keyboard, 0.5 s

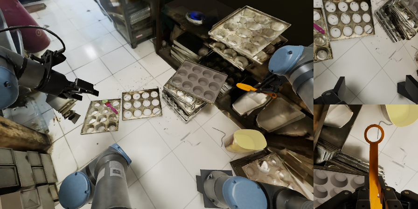R 481 517 340, -13 99 5, -38 0 -92, 15. L -275 443 262, 40 90 16, 91 -41 -2, 88. Camera 1005, -1 89 45, 100 1 0

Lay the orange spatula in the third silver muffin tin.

R> a160 f48 w11 x14
